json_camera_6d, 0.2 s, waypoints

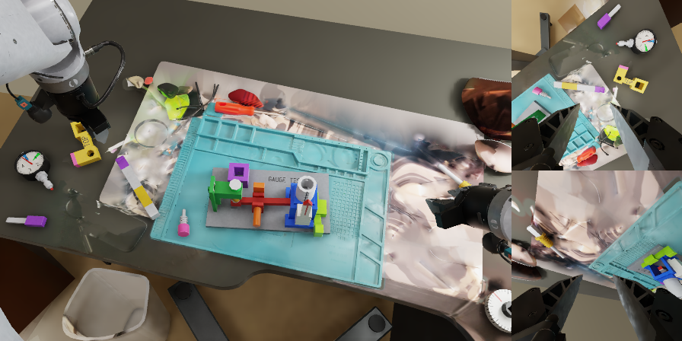R 334 48 724, -22 -9 97, -93 32 -18, 46. L -291 -75 748, 0 49 87, -68 -64 36, 46. Camera 790, 0 -48 -88
{"right": {"position": [0.334, 0.048, 0.724], "rotation": [0.289, 0.944, 0.158, -0.931, 0.315, -0.182], "gripper": 0.046}, "left": {"position": [-0.291, -0.075, 0.748], "rotation": [-0.737, 0.591, -0.328, -0.676, -0.644, 0.359], "gripper": 0.046}}

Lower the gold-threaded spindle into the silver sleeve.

{"right": {"position": [0.362, 0.050, 0.736], "rotation": [0.323, 0.930, 0.176, -0.911, 0.356, -0.206], "gripper": 0.047}, "left": {"position": [-0.291, -0.075, 0.748], "rotation": [-0.738, 0.590, -0.327, -0.675, -0.644, 0.360], "gripper": 0.046}}
